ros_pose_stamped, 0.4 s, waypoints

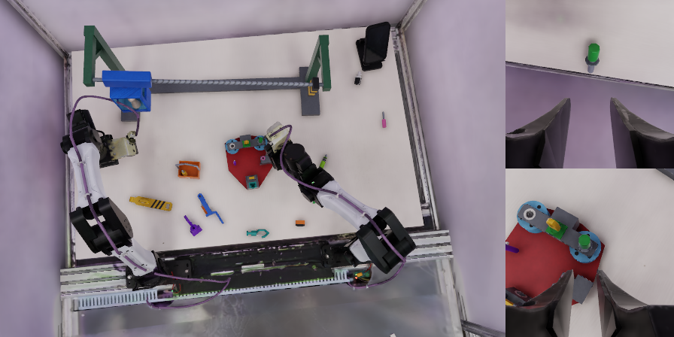R 344 -74 101, 71 47 -52, 55 -84 -2, 25. L 360 476 98, 4 15 -99, -98 -18 -7, 38. Camera 40 21 1391, 19 -3 -98, -10 -99 1
right_pose: {position: {x: 0.3444, y: -0.0743, z: 0.1008}, orientation: {x: -0.837, y: -0.245, z: -0.467, w: 0.146}}
right_gripper: {position: 0.0249}
left_pose: {position: {x: 0.3600, y: 0.4761, z: 0.0977}, orientation: {x: -0.766, y: 0.638, z: 0.032, w: 0.069}}
left_gripper: {position: 0.0381}

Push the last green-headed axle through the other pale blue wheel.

right_gripper: {position: 0.0244}
left_pose: {position: {x: 0.3611, y: 0.4820, z: 0.0853}, orientation: {x: -0.734, y: 0.671, z: 0.075, w: 0.075}}
left_gripper: {position: 0.0382}
